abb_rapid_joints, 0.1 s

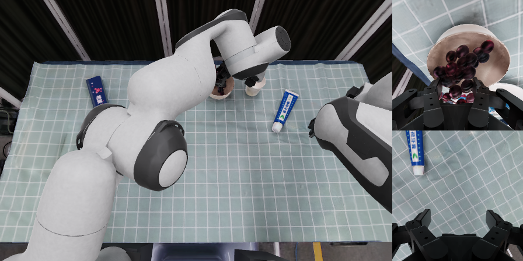R joints -15 -15 0 -149 0 134 -32, 404 -356 204, -1 0 -100, -46 -89 0, 84. L joints -18 58 -23 -65 52 106 10, 689 -36 74, 19 48 -86, -95 31 -3, 45. Camera 156 1 867, 36 2 -93, 8 -100 0
T_ROB_R: MoveAbsJ [-15.0,-15.1,0.1,-148.8,-0.2,133.6,-32.3], vmax, fine, tool0;
T_ROB_R: g_MoveTo 84.4;
T_ROB_L: MoveAbsJ [-17.5,58.3,-22.5,-64.9,52.1,105.7,9.6], vmax, fine, tool0;
T_ROB_L: g_MoveTo 45.0;

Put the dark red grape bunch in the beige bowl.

T_ROB_R: g_MoveTo 84.5;
T_ROB_L: MoveAbsJ [-17.4,58.0,-22.6,-65.6,52.2,105.6,9.5], vmax, fine, tool0;
T_ROB_L: g_MoveTo 5.3;
